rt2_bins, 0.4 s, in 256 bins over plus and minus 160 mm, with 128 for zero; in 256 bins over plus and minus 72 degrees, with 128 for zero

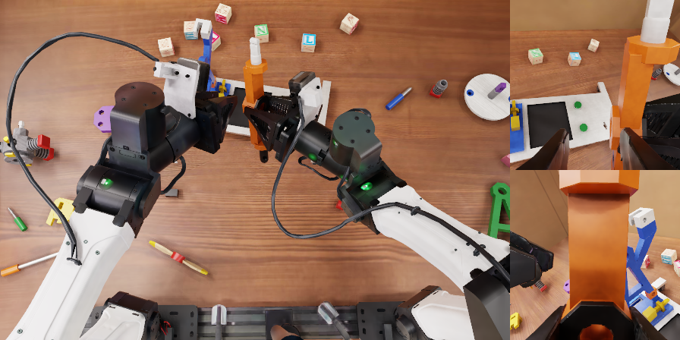R 349 32 238, 61 78 -13, 70 -61 -37, 38. L 344 87 273, 70 -57 -43, -46 -82 34, 35. Camera 37 35 886, 30 0 -95, -1 -100 -1

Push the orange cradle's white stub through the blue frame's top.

0 128 129 128 129 128 128 189 128 128 128 128 128 128 158
